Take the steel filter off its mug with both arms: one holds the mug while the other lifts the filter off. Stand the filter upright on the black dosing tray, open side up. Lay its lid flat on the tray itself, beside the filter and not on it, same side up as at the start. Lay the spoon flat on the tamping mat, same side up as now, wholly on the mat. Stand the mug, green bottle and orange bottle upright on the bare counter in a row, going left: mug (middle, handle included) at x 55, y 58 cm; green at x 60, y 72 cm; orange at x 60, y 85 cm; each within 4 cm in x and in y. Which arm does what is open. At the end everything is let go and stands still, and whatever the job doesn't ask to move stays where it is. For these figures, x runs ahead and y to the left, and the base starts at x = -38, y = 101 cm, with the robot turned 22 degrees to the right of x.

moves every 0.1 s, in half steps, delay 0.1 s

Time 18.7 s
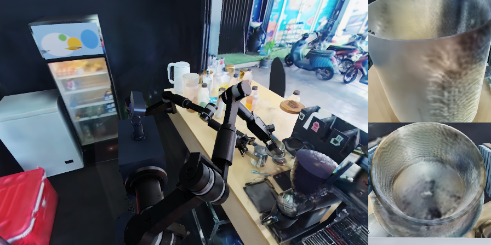C535 R612652411573567488483500401065 L596672423581525446445496416075 E500517

R600540434500512500490 L435490562503464497490
R600540432500512500490 L430492566505460497490
R600540432500512500490 L428496566504456499490
R590542439499510502490 L437502556502462499490
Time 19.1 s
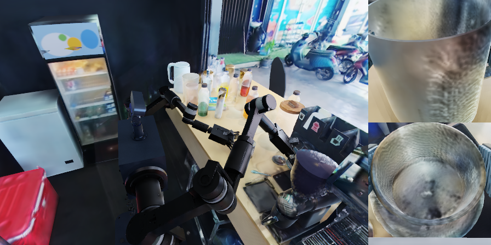C535 R633660397572567482475500403065 L582671437593526472472498404075 E500517

R581540447501510502490 L447506544502470499490
R560540460 L467516527502482499490
R543540469 L483520514502492499490
R522532484 L493520504
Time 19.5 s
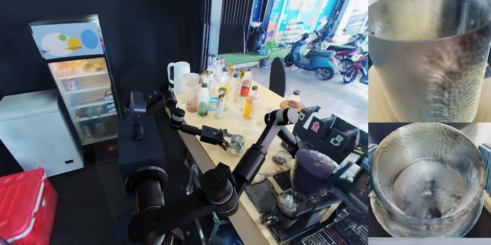C535 R649668386570568478469501405065 L573673446596525491491500400075 E500517

R506524495 L498516499
R502512501 L500508500
hold
R500500500500500500516 L500500500500500500514
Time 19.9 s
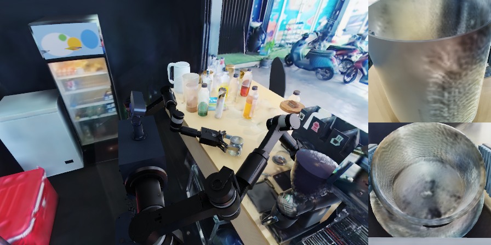C535 R651672385570568478470501405065 L573675446597525492491500400075 E500517

R500500500500500500516 L500500500500500500510
R500500500500500500515 L500500500500500500509
R500498500501498498508 L500500500500500500506
hold
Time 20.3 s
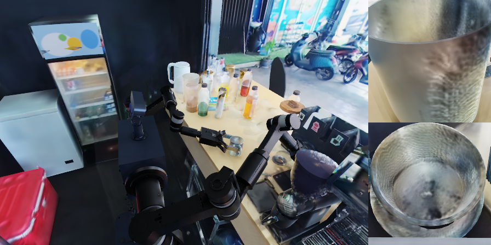C535 R651672385570568478470501405078 L573675446597525492491500400082 E500517

hold
hold
hold
hold
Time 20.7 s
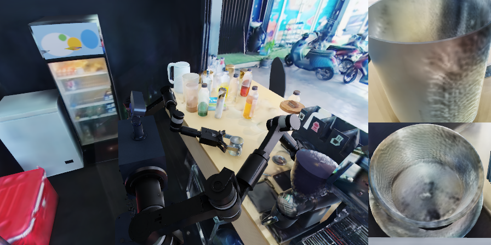C535 R651672385571567478470501405079 L573675446597525492491500400082 E500517

hold
hold
hold
R491494503 L482494503500500508500
R479488506 L465490504501500517500
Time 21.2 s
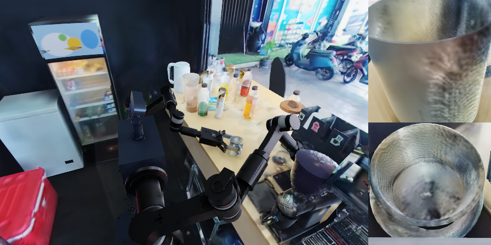C535 R651672385571567479470501405079 L572676446596526492491500400082 E500517

R470480510 L462452509502498521500
R463478512 L461418511501496523500
R454476515499500502500 L467396526501492519500
R449474518 L472392537499488516500
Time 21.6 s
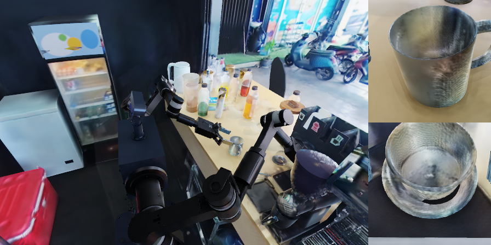C535 R644668387571567479470501405079 L563664448591542494493500400082 E500517

R437484521501500509500 L464410564497480511500
R427498528503500518500 L455432587495476509500
R424504529506500521500 L453440594498476508500
R424504531506498521500 L453440594498474508500
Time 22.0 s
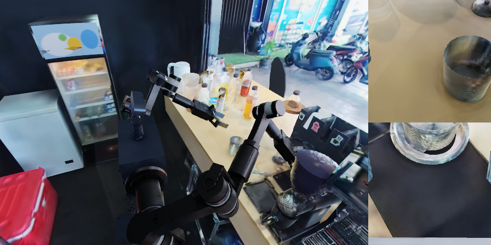C535 R630666392564574480470500405079 L555647463586550506508499400082 E500517

R424506529506498523500 L453442594498474508500
R424510531506498523500 L452442596498476508500
R426516530505498518471 L452444596498474508500
R429520528504498516471 L452446596498472508500
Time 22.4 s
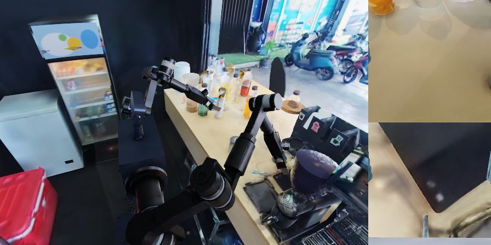C535 R613668399552584484471500404076 L545634484581555522527499404082 E500517

R439518523502498513478 L449450599500474508500
R448516520503498511500 L451454600498474506500
R462514516504498507506 L452462603498474501500
R471512512502498507500 L451468606500474500500
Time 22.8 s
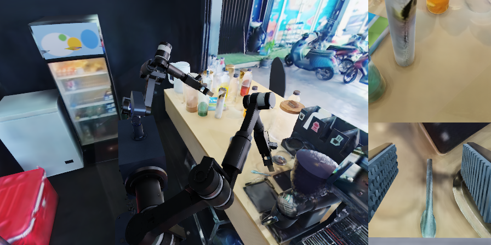C535 R601672404544589487472500404047 L534624505572559536546500411082 E500517

R486506504 L451474606500472500500
L452480603500472500500
L467484576500480500500
L479490548500488500500
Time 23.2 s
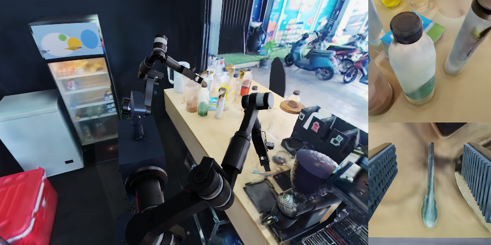C535 R598673405542590488473500404048 L524619527563559550562500422082 E500517

L489496522
L496500505
hold
hold
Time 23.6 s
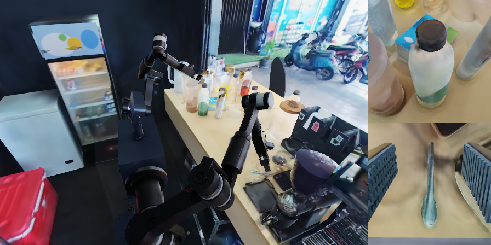C535 R598673405542590488473499404048 L522618532561559552565500424082 E500517

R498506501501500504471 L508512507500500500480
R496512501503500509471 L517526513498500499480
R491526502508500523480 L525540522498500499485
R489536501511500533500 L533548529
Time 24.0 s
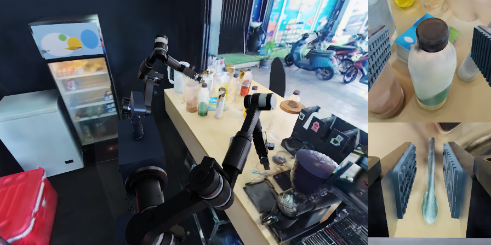C535 R597674405536593490474500404017 L524622534561559552565500424058 E500517

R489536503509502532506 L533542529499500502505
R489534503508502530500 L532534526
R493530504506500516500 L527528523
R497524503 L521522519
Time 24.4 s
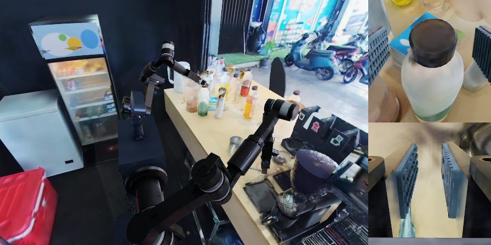C535 R595682405515599496473500404017 L531630540561560552566500424061 E500517

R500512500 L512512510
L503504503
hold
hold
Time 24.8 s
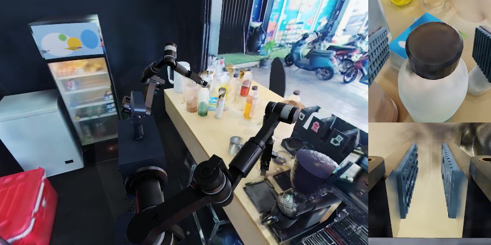C535 R594684405514599496473500404017 L533632541561560552566500425061 E500517

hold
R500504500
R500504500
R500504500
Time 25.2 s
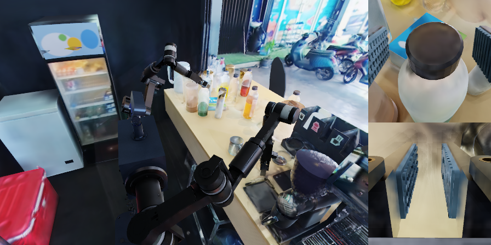C535 R594684405514599496473500404017 L533632541561560552566500424061 E500517

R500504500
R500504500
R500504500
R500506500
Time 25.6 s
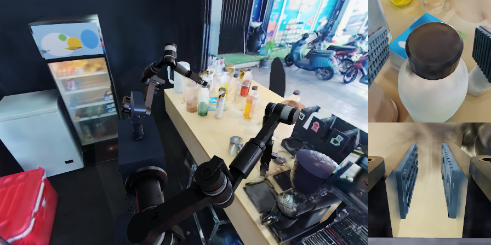C535 R594685405514599496473500404017 L533632541561560552566500424061 E500517

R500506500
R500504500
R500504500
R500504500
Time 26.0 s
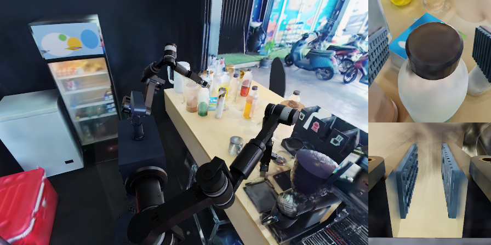C535 R594686405514599496473500404017 L533632541561560552566500424061 E500517

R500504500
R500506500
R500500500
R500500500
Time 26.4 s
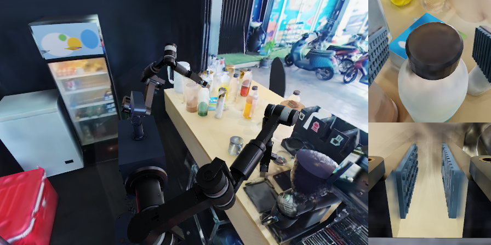C535 R594686405514599496473500404018 L533632541561560552566500424061 E500517

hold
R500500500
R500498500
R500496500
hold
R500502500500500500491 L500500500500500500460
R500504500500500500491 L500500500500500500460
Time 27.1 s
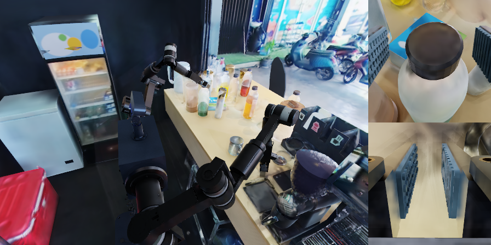C535 R594686405514599496473500404017 L533632541561560552566500424055 E500517

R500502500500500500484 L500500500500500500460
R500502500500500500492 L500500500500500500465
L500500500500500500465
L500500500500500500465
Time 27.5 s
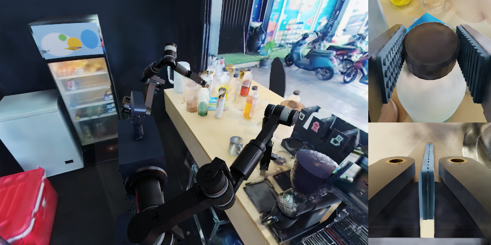C535 R594687405514599496473500404000 L533632541561560552565500424036 E500517

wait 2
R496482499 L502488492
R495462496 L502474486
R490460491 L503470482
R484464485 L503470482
